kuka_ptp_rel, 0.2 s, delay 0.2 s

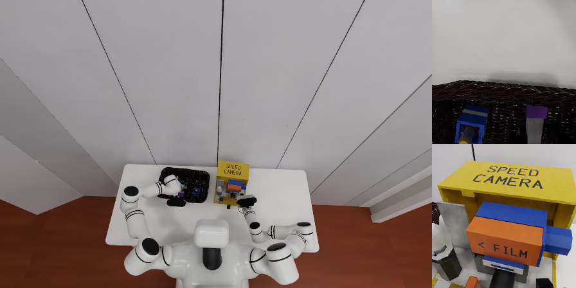R joints 29 93 14 103 -23 -63 -79, 383 -157 87, 75 12 -65, 17 -99 1, 0. L joints -58 -81 -23 -74 -65 51 -59, 415 208 51, 26 0 -96, 2 100 1, 37. Camera -96 -8 1435, 52 1 -85, 4 -100 1

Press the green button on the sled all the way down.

R: PTP_REL {A1 -0.10, A2 0.29, A3 -0.16, A4 -0.58, A5 -0.31, A6 0.25, A7 0.27}
L: PTP_REL {A1 0.02, A2 -0.02, A3 0.06, A4 0.00, A5 0.04, A6 -0.05, A7 -0.03}
L: GRIP(36.6)
